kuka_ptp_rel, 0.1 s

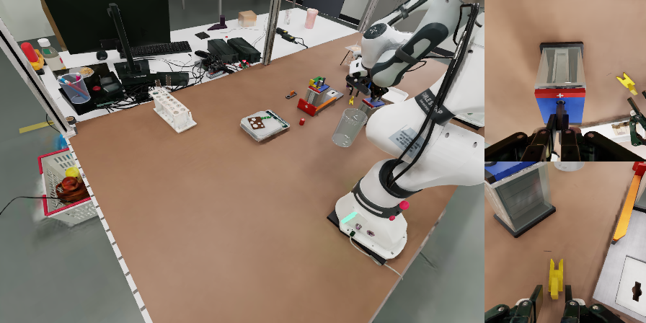R joints 39 33 -9 -117 67 127 -140, 418 -126 34, -33 60 -73, 88 48 -1, 30. L joints -78 10 21 -134 -73 148 -69, 281 19 146, -14 -56 -82, 97 -25 0, 11. Camera 4 1103 672, 47 -47 -75, -64 -76 8

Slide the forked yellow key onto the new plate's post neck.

R: PTP_REL {A1 0.01, A2 0.15, A3 0.20, A4 -0.01, A5 0.20, A6 0.22, A7 -0.11}
R: GRIP(30.6)
L: GRIP(0.5)
